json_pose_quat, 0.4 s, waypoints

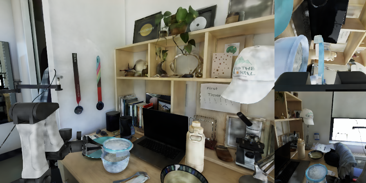R 285 61 135, 94 -33 -8, 10 3 99, 10. Camera 9 -559 517, 65 75 -13, 76 -65 -1
{"arm": {"position": [0.285, 0.061, 0.135], "rotation": [0.564, 0.585, 0.445, 0.376], "gripper": 0.010}}

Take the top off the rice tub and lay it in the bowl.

{"arm": {"position": [0.330, -0.006, 0.173], "rotation": [0.546, 0.622, 0.430, 0.362], "gripper": 0.000}}
